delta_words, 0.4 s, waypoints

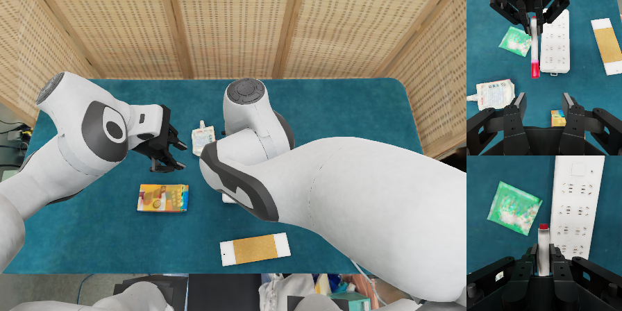R 28 719 276, 2 100 -2, 3 -2 -100, 13. L -143 640 255, 48 88 -2, -1 -1 -100, 45. Camera 854, 0 93 37, 100 0 0

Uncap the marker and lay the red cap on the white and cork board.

R right 6 up 4 near 14 tipaway 1 cw 2 tipleft 1 close 13 L right 63 down 55 away 9 tipaway 1 ccw 1 tipright 1 open 1
